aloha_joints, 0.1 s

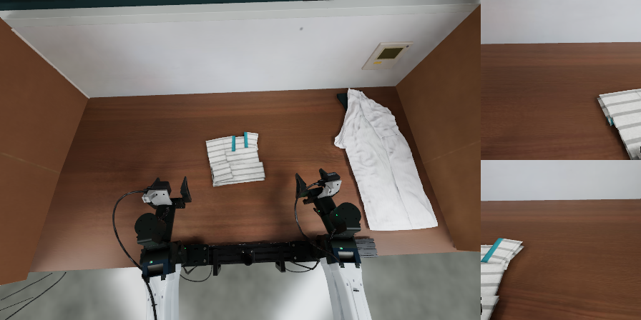R joints -4 11 0 0 -15 4, 247 -217 168, 96 21 -18, 19 -97 -11, 91. L joints 6 6 2 -7 7 1, 243 258 173, 98 -1 -19, 0 -100 2, 91. Camera 62 26 804, 37 -1 -93, -4 -100 -1
[0.106, 0.113, 0.032, -0.122, 0.123, 0.023, 0.96, -0.064, 0.191, 0.000, -0.001, -0.269, 0.063, 0.95]

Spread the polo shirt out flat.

[0.149, 0.275, 0.127, -0.143, 0.308, 0.183, 0.88, -0.102, 0.395, 0.087, 0.034, -0.461, -0.137, 0.88]
